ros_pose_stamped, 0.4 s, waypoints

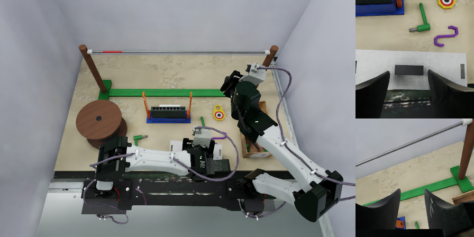R 350 -201 309, 99 -12 -13, -15 -94 -31, 40. L 133 -69 130, 81 -6 -58, -8 -100 -1, 66. Camera -171 11 957, 48 -1 -88, 0 -100 1
right_pose: {position: {x: 0.3500, y: -0.2009, z: 0.3091}, orientation: {x: -0.732, y: 0.163, z: -0.658, w: 0.066}}
right_gripper: {position: 0.0401}
left_pose: {position: {x: 0.1326, y: -0.0686, z: 0.1300}, orientation: {x: 0.889, y: -0.038, z: 0.456, w: 0.012}}
left_gripper: {position: 0.0660}

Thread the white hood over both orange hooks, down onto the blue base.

right_pose: {position: {x: 0.3493, y: -0.2015, z: 0.3130}, orientation: {x: -0.727, y: 0.171, z: -0.662, w: 0.068}}
right_gripper: {position: 0.0404}
left_pose: {position: {x: 0.1398, y: -0.0686, z: 0.1235}, orientation: {x: 0.890, y: -0.042, z: 0.453, w: 0.023}}
left_gripper: {position: 0.0667}
